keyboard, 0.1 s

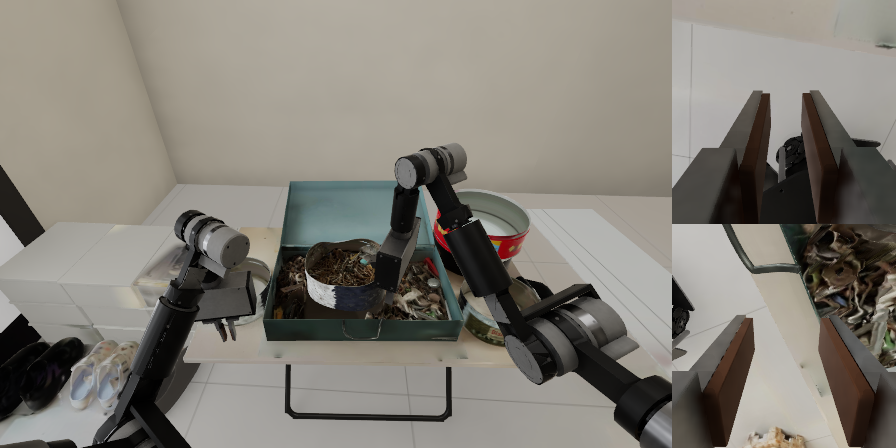R 120 532 475, 0 100 0, 44 0 90, 27. L -236 604 423, 0 100 0, 99 0 14, 13. Base. Camera 732, 0 59 81, 100 0 0

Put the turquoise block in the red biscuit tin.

R> x1 L> x1 B 5 1 0.0
